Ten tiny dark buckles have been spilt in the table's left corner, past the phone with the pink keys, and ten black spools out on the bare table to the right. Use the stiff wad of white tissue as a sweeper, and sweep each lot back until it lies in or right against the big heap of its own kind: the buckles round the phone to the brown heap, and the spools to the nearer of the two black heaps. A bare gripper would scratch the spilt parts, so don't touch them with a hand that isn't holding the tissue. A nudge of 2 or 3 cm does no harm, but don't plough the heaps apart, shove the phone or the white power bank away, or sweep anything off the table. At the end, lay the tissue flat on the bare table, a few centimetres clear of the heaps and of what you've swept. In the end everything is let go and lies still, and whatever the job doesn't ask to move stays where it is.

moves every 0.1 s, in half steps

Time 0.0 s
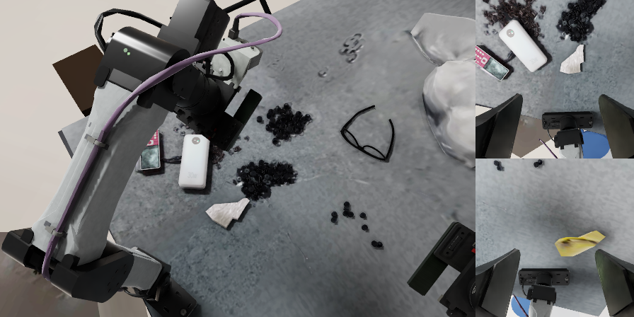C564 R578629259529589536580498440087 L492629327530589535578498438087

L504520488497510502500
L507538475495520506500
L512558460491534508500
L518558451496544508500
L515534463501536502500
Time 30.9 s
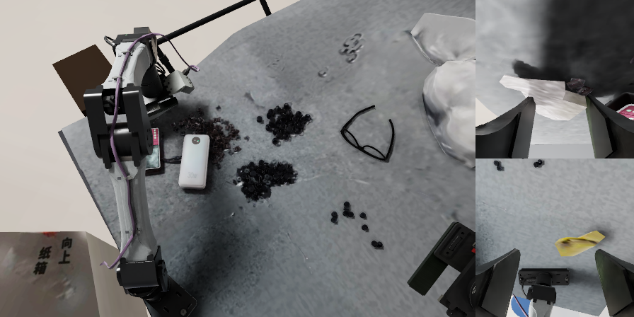C564 R578629259529589536580498440087 L438704380500600501544500410056

L616520474492522481500
L612520469494508485500
L605518466495498486500
L597518467496492488500
L590516472495490489500
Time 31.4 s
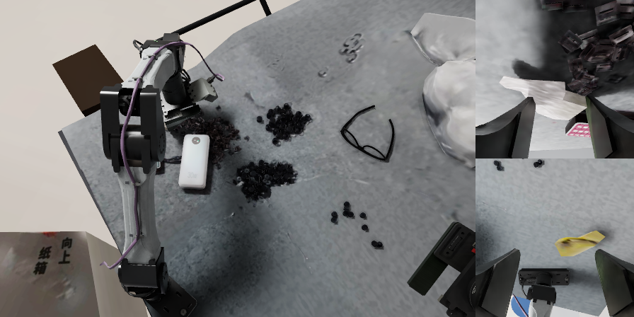C564 R578629259529589536580498440087 L453704375501600500539499408056

L579516474496490491500
L570516478496492491500
L548494481496494491500
L528472491496496491500
L510432493496498491500
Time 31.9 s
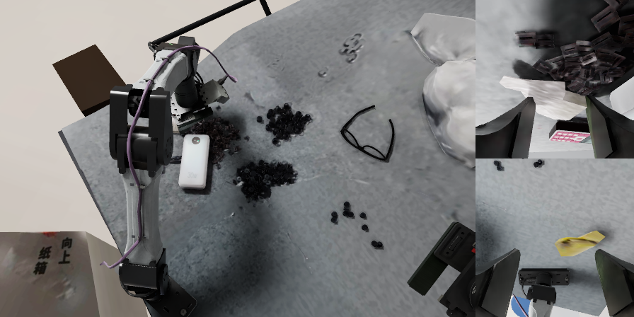C564 R578629259529589536580498440087 L460703373502600500542499409056

L502396496496500491500
L498368497497500492500
L494362487494500492500
L492386474488500494500
L494412467487502495500
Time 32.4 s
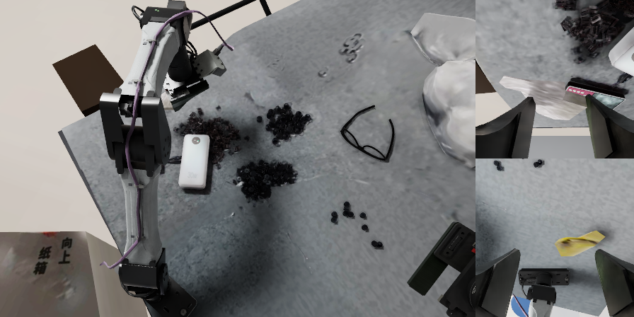C564 R578629259529589536580498440087 L459680379504600507544505410056

L500458461482504495500
L505496462479504495500
L506514469479506495500
L505514479485506496500
L500500500500500500500
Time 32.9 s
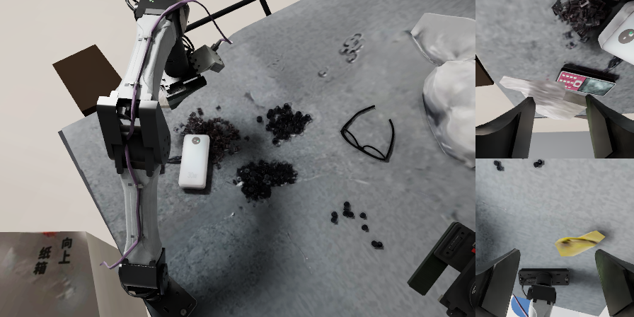C564 R578629259529589536580498440087 L459675375503600503545501410056

L500500500
hold
hold
L499494503
L501492502
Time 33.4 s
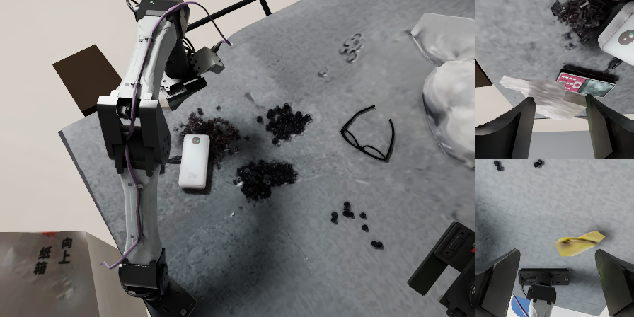C564 R578629259529589536580498440087 L458676375503600502545501410056

L501492502
L500492500
L500492500
L500492500
L500492500
L500494500
L500494500
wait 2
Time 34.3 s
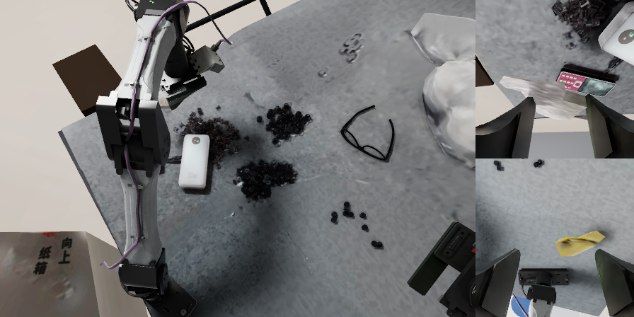C564 R578629259529589536580498440087 L458676375503600503545502410056

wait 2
L514502485
L528504471
L546504451500504500500
L564500448502506499500
L573502447504508499500
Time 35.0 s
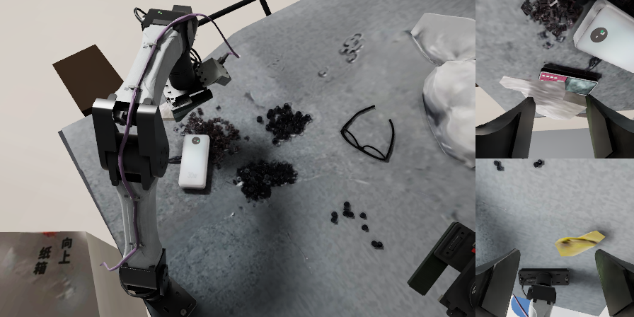C564 R578629259529589536580498440087 L464676365503600500542499409056

L554504470504506499500
L549510469504504499500
L551512465503504498500
L560514446502506499500
L555506460502506499500
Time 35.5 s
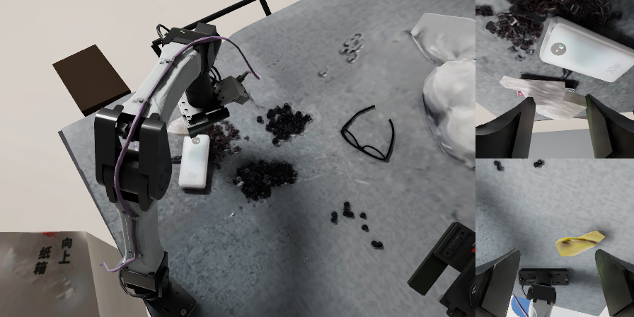C564 R578629259529589536580498440087 L474677355503600500537499407056

L556506461503506498500
L555510457502504499500
L560516442500506500500
L553512456
L554510458502506499500
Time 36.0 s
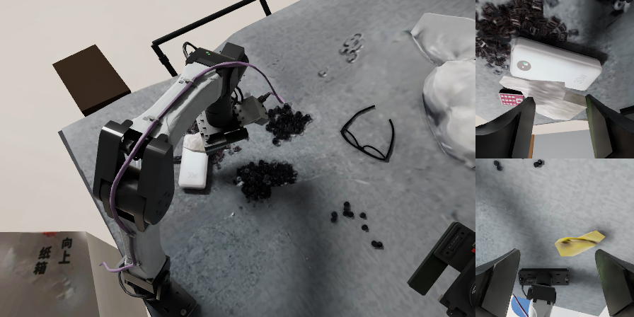C564 R578629259529589536580498440087 L484678344503600501530500405056

L553512456502504499500
L558516443500504500500
L551512455
L551512455500504500500
L552516452500504500500
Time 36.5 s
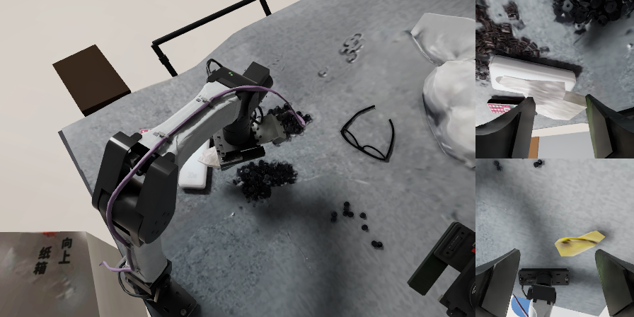C564 R578629259529589536580498440087 L494680335504600501525500403056

L558520440499506498500
L549514451
L550514453499502498500
L554516451499502498500
L562522438497506499500
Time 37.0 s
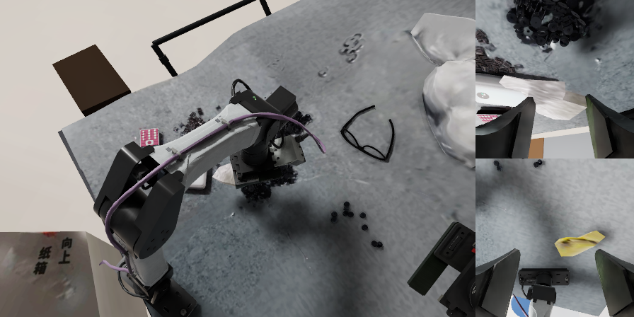C564 R578629259529589536580498440087 L504683324504600500519500402056

L550518449
L549518451499502498500
L552520449499502498500
L559524437499504498500
L551522448
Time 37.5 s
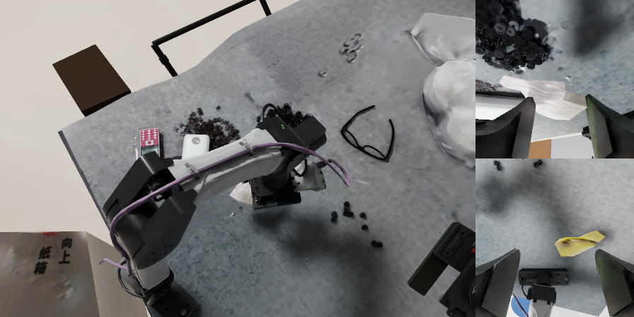C564 R578629259529589536580498440087 L514685312504600500512500401056

L548526450498502501500
L550532449498500501500
L556542440497502502500
L545542449496502505500
L540552456495498506500
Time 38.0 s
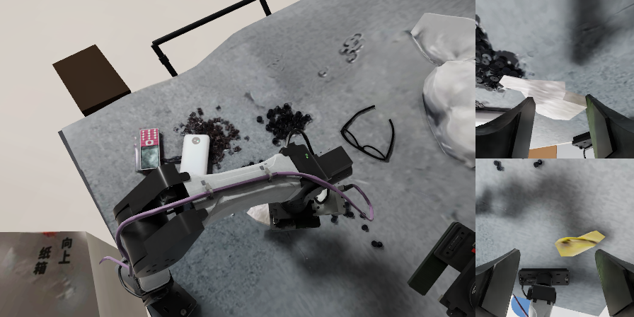C564 R578629259529589536580498440087 L523687303507600501508500400056

L533558460496496508500
L535560459496496508500
L530558460496498508500
L522550472497496507500
L515548483497496507500
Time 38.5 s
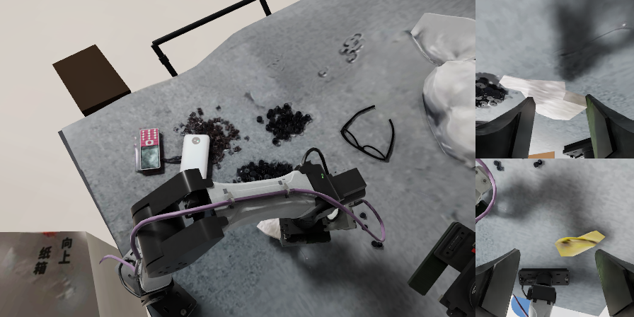C564 R578629259529589536580498440087 L529693297507600500509500400056

L510550486497496507500
L507552485496498508500
L504552485496498508500
L504548485496500508500
L504544488496500508500
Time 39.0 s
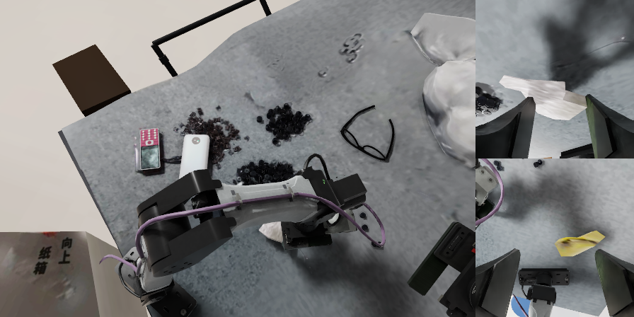C564 R578629259529589536580498440087 L531696296508600500510500400056

L502544489497500509500
L500546490497500509500
L498542489497500509500
L496538488497500509500
L498532489496500508500
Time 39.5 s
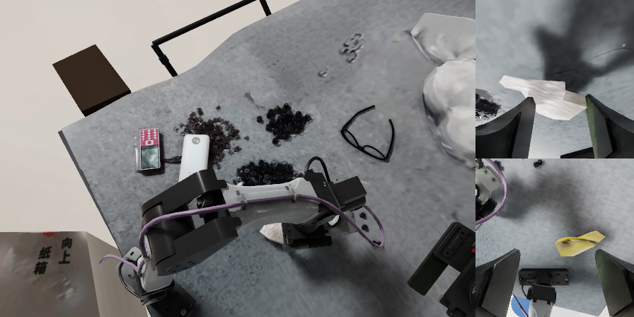C564 R578629259529589536580498440087 L531698295508600500510500401056

L498532489496500508500
L496532491497500509500
L495532489497500509500
L495530489497500509500
L495530489497500509500
L495530489497500509500
L495530489497500509500
L495530489497500509500
L495530489497500509500
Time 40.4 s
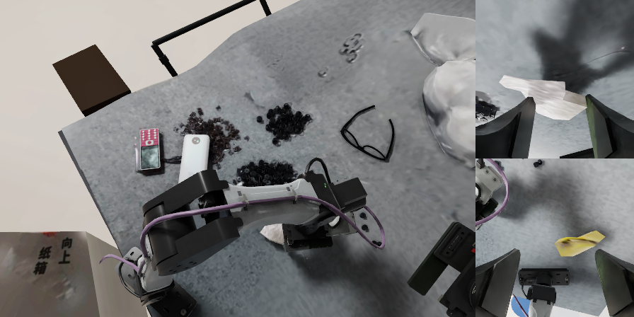C564 R578629259529589536580498440087 L531699295507600500510499401056

L494526492496500508500
L495516496
L500506500
hold
hold
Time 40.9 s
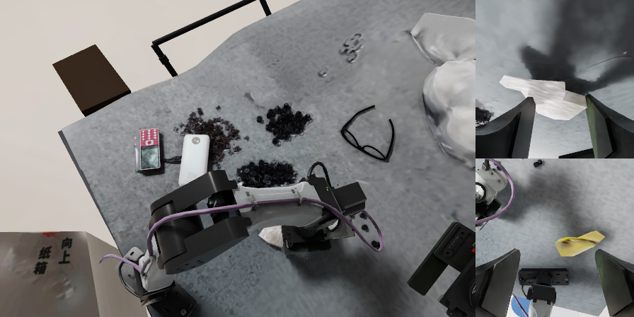C564 R578629259529589536580498440087 L531702294504600499510499401056

L501502502500500500527
L500502500500500500527
L500502500500500500519
hold
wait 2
R484510511497500502500 L494478502
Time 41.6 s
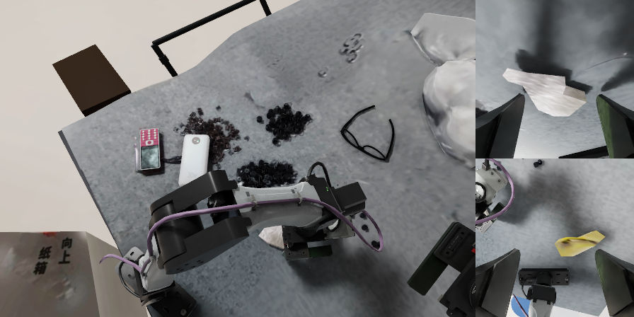C564 R578629259529589536580498440087 L531702294504600499510499401082

R467520523493500505500 L491454504
R448536534490502507500 L474432508
R440544536488506508500 L460410513
R442544535488510508500 L454392517
R446540537492512506500 L443396523502500496500
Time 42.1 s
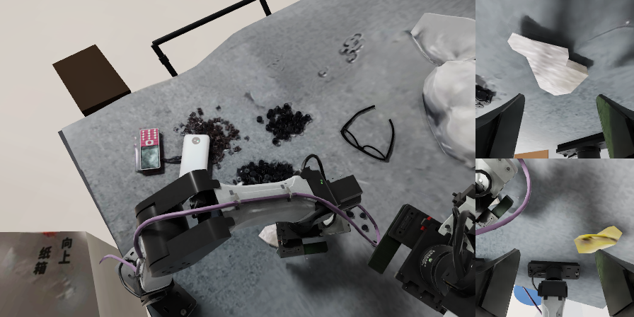C564 R566636266520593530583499444087 L526694295503600499512498401082

R447542539492514506500 L434408524502500499500
R446548542489514505500 L427422521500500500500
R467536530492514503500 L440444512
R471544532491514504500 L437454507498494504500
R466552535491514504500 L431460506497486507500
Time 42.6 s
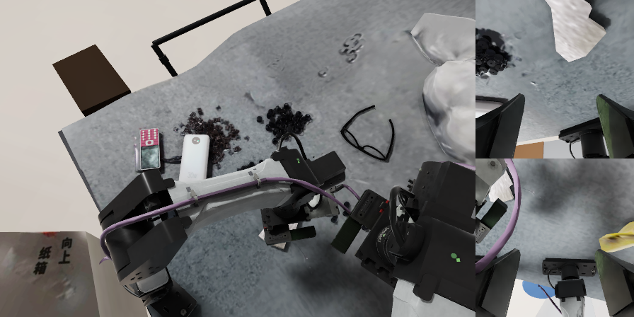C564 R555643272517596524582500442087 L517685299505600500517499402082

R454560542487512506500 L419458510497478507500
R465548534491510504500 L437460507498482504500
R468550532491510504500 L436462503499480503500
R466554531489512505500 L433464502499478503500
R455566536486510507500 L420464504498472504500
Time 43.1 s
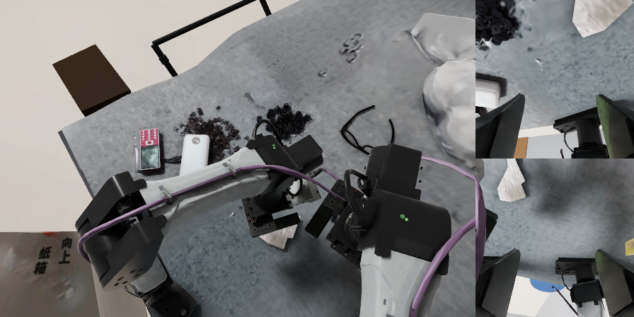C564 R546651278513598518581500441087 L507681302504600500530499405082

R464554529489508505500 L436466503498476504500
R466556528489508505500 L438468502498476504500
R463558528489510505500 L432472501498476504500
R452572533486508507500 L422470503498470504500
R463562523487506506500 L437470500498478501500
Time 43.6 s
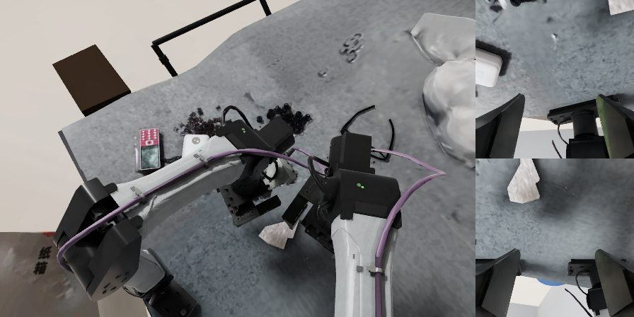C564 R538662284509599510580499441087 L497678306503600500547499412082

R467564523488508508500 L440470498498478501500
R464568522490508510500 L434474497497476502500
R455582526486506512500 L424474499496472505500
R461568517488504511500 L438476494498478504500
R465570517488506511500 L439476493497480502500
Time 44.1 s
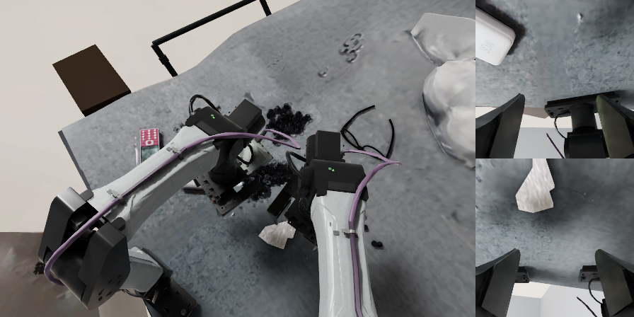C564 R533673289506600505580498439087 L487676309502600501561499420082

R467572516490506510500 L435476494497478502500
R463588516486506512500 L424476499497472502500
R467574508487504509500 L441478492497480502500
R473568504491504508500 L444478490497484502500
R480560502496504505500 L444480490497486502500
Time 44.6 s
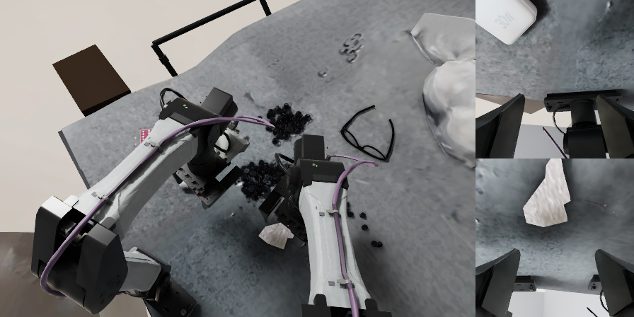C564 R529685292503600501579499438087 L478675312501600500574499433082

R481562501495504503500 L441480492497484502500
R481560501493504505500 L445480491497486502500
R483550500495502503500 L459480487497492502500
R488542496495502503500 L464480486498496501500
R488536494495502503500 L468480488498496501500
